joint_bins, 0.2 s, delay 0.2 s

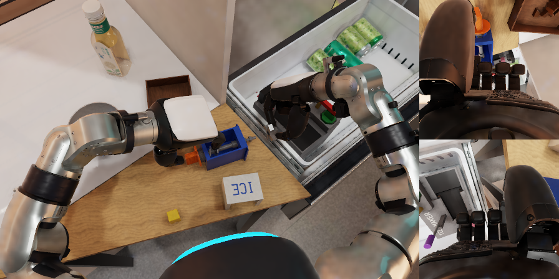R joints -49 -66 24 18 -5 -2 65, 315 -200 39, -31 64 -70, 95 16 -28, 19, tips -63 83 183, -68 120 188, -56 85 122, -74 95 117, -93 101 109. L joints -75 53 -48 12 7 -49 -42, 287 -12 93, -12 -23 -97, -9 97 -22, 62, tips -25 -54 200, -27 -137 206, -29 -83 134, -49 -88 131, -70 -93 128. Camera 72 19 630, 40 -10 -91, -25 -97 0

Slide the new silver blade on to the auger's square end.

129 129 128 119 128 137 128 23 128 128 128 128 128 128 128 128 128 128 128 128 128 128 128 131 119 127 147 142 115 139 182 128 128 128 128 128 128 128 128 128 128 128 128 128 128 128
